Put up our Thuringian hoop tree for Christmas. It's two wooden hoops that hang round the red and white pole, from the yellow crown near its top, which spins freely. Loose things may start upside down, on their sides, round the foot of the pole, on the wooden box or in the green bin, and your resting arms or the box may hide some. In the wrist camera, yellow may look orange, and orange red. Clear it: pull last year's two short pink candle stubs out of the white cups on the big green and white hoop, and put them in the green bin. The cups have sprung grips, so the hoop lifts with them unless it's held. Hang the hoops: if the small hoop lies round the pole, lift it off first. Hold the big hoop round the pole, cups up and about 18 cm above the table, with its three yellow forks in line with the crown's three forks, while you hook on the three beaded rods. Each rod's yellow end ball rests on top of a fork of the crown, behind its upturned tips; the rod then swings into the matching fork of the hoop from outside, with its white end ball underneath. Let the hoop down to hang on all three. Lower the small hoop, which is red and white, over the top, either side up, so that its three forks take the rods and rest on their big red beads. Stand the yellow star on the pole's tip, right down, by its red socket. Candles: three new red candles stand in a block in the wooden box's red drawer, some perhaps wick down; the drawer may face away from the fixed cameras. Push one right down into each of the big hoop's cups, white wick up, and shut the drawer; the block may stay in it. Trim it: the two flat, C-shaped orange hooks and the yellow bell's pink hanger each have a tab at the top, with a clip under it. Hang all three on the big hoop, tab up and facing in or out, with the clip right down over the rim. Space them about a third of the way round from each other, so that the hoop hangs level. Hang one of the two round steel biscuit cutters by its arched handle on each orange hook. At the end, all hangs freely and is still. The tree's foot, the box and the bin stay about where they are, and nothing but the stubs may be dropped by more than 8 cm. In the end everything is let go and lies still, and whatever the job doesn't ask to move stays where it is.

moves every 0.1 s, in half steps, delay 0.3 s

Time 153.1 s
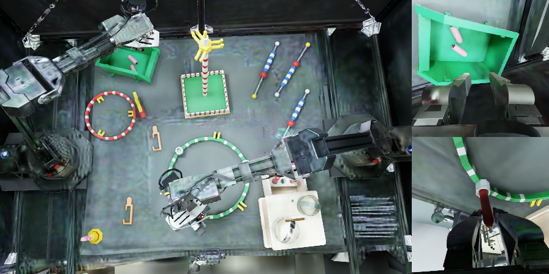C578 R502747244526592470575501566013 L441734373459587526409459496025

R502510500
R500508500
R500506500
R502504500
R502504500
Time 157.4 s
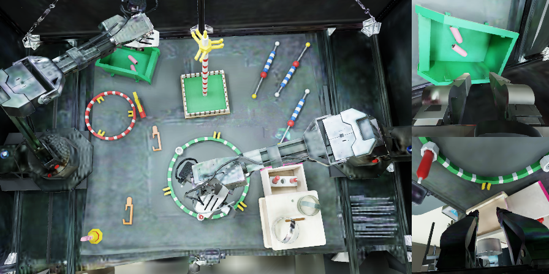C578 R527733259536591480547501588022 L441734373459587526409459496025

R634514535502462494500
R628528532502464494500
R626534532500464494500
R583530521500476494500
R539522511502490494500
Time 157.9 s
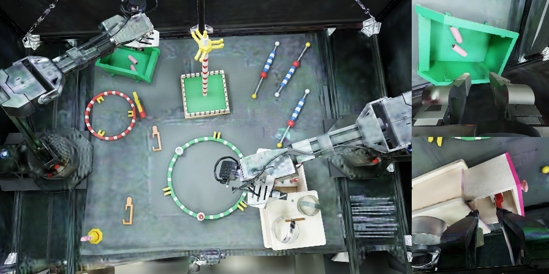C578 R554731268541591490520501598022 L441734373459587526409459496025

R514516505504498492500
R508516502502498492500
R508514501502498494500
R508514501502500494500
R506514500502500494500
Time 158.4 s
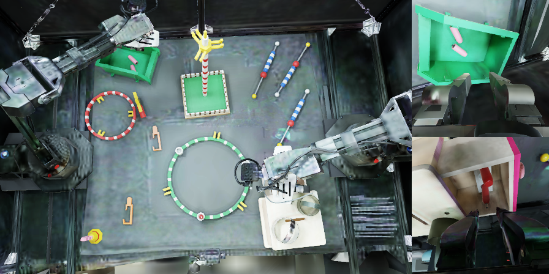C578 R566734271542591495508502600022 L441734373459587526409459496025

R504510500
R502506500
hold
hold
hold
hold
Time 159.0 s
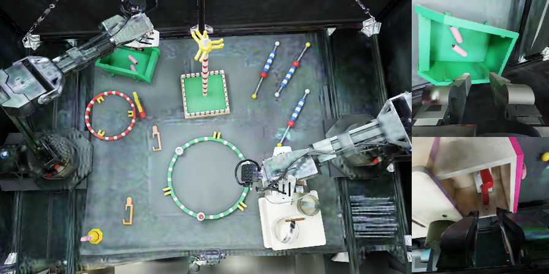C578 R567735271544590496507501600022 L441734373459587526409459496025

R508518499
R516532499
R518538499
R514528499
R512524499
R510522499
R510520499
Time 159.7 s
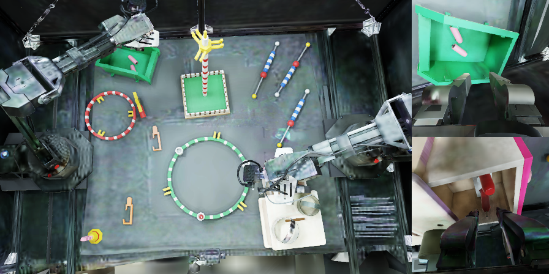C578 R569741271544590497507500600022 L441734373459587526409459496025

R508516499
R506512496
R506512498
R506512498
R506512498
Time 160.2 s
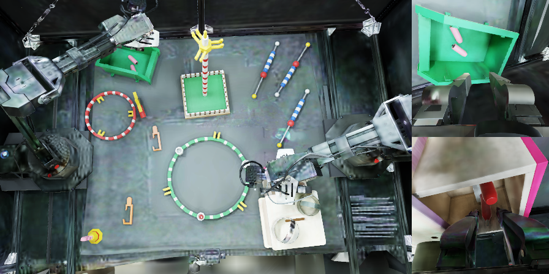C578 R571744271544590497508500600022 L441734373459587526409459496025

R506510498
R504506498
hold
hold
hold
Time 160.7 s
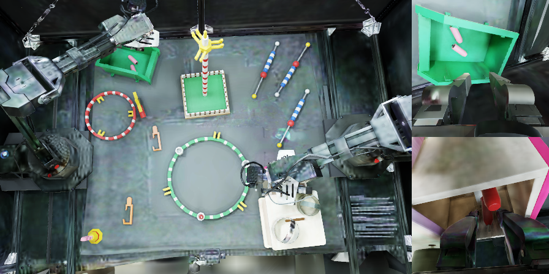C578 R572746271544590497508500600022 L441734373459587526409459496025

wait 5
R500498500500500500477
R500500502500500500477
R500500502500500500488
R500500500500500500488
R500500500500500500488
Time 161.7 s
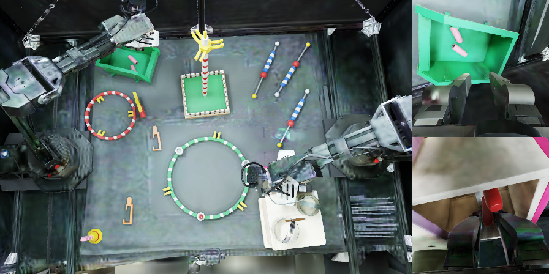C578 R572747271544590497508500600012 L441734373459587526409459496025

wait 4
R500482500
R500464500
R498442500
R492428498
R478420503500504506490
R465418508500508506490
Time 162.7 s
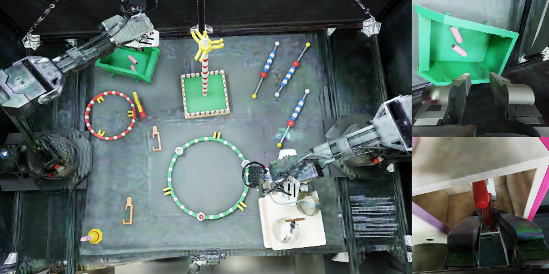C578 R573744271545589497507500600012 L441734373459587526409459496025

R451424515498510508490
R441430520498514508490
R430440522499516508490
R426448523499516508490
R428468526500514506490
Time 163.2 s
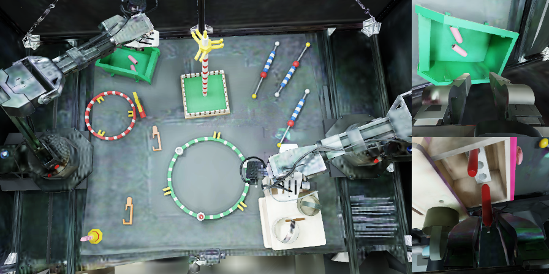C578 R569729272544590495510501599012 L441734373459587526409459496025

R432482524500514504490
R434492524500512504490
R436494524500512504490
R443506520500510504490
R449516521500510502490
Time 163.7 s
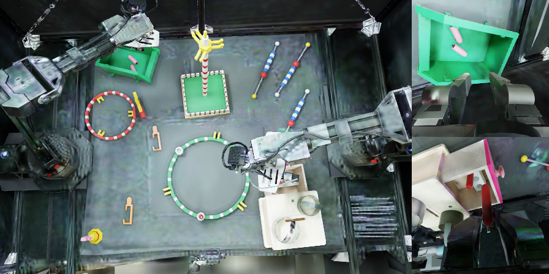C578 R555722277541591490520502598012 L441734373459587526409459496025

R453526519500508502490
R453530519500508502490
R457536517502508502490
R461542518502508502490
R467546516500506502490
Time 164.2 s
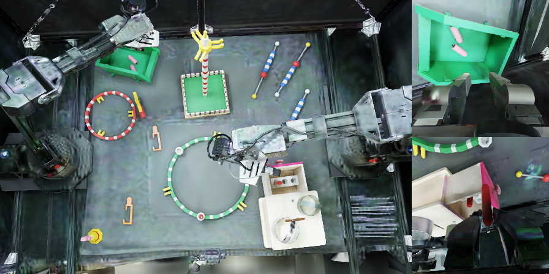C578 R545728281542590487527501596012 L441734373459587526409459496025

R469548516500506502490
R475544512500504504490
R482542507
R486524503
R494510504
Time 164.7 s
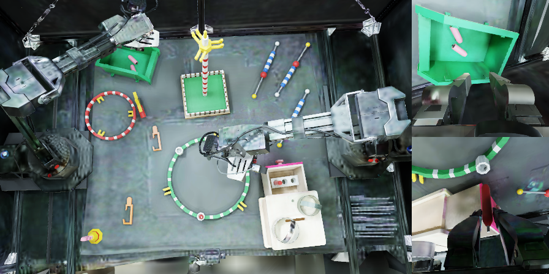C578 R540739284543589486530500595012 L441734373459587526409459496025

R496498506
R498496504
R498496504
R496496504
R496496504
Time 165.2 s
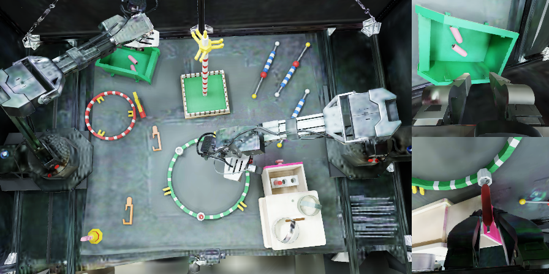C578 R538743284542590486530501595012 L441734373459587526409459496025

R496496502
R498496502
R498496502
R498496502
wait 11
R498502498
R500504496
R500506496
R500510496
R500512498
R502514498
R504516498
R506520498
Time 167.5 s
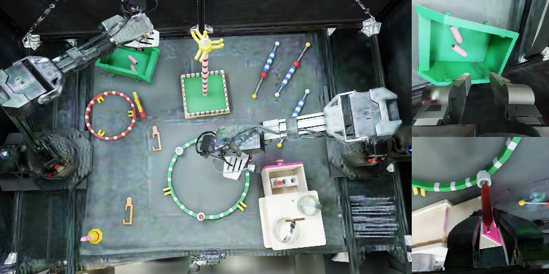C578 R538742284540590486531501595012 L441734373459587526409459496025

R508518497
R508518499
R510516499
R510514497
R510514499
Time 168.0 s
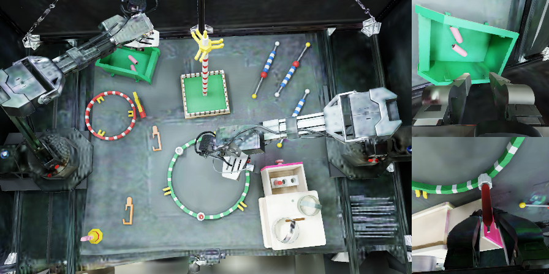C578 R537743284539591486531502595012 L441734373459587526409459496025

R510514499
R510512499
R506508498
R504504498
hold
hold
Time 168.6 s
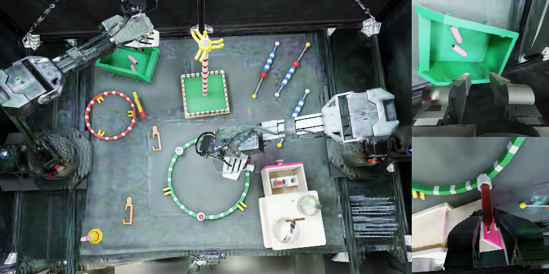C578 R538744284541590486531501595012 L441734373459587526409459496025

hold
R500504500
R500510500
R500512498
R500512498
R500512500
R500510500
R502512500
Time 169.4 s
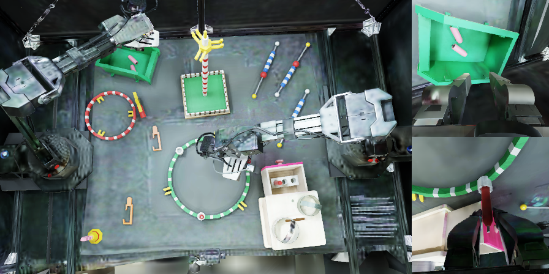C578 R538746284541590486531501595012 L441734373459587526409459496025

R500512500
R500508500
R500506500
R500506500
R500506500
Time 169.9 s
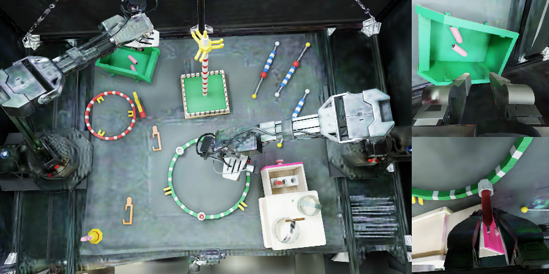C578 R538748284541590486531501595012 L441734373459587526409459496025

R500506500
R500508500
R500506500
R500506500
R500506500
R500506500
R500506500
R500506500
R500506500
R500506500500500500514
R500506500500500500514
R500506500500500500511
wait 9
R492482501
R484464503
R478456505
R476458506
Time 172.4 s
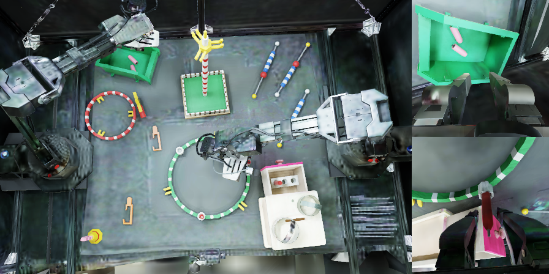C578 R538749284542590486531501595024 L441734373459587526409459496025

R478460507
R480460505502500506500
R496462498501496508500
R511464491501492510500
R523466485501488512500
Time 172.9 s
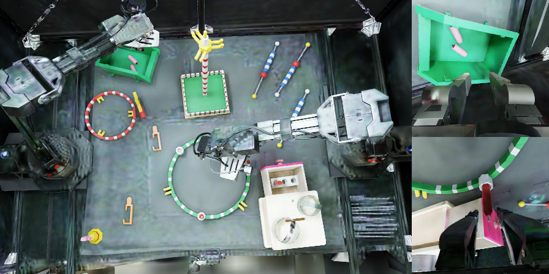C578 R536743284543589486529501596024 L441734373459587526409459496025

R529472478501486512500
R549474461501478514500
R568474444501470516500
R583478427501462520500
R593486420501460522500
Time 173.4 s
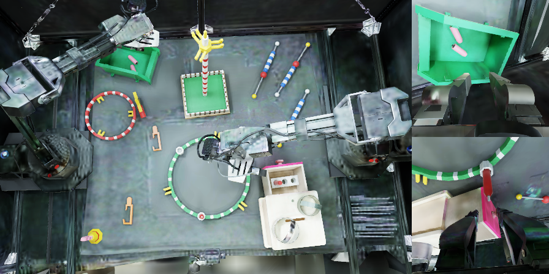C578 R541736282538592490522501598024 L441734373459587526409459496025

R561494448499474516500
R528500476499488508500
R504502500
hold
R496500502
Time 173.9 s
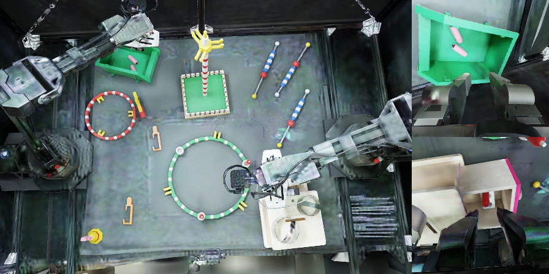C578 R557733269528596498498503600024 L441734373459587526409459496025

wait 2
R504522500
R508536501
R510542501
R508536499
R508532499
R508528499
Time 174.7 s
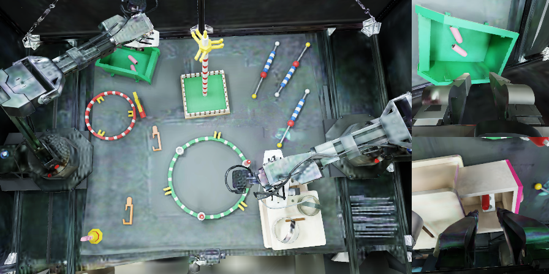C578 R557736269526596498498503600024 L441734373459587526409459496025

R510526499
R508522497
R508520497
R506518496
R508520497
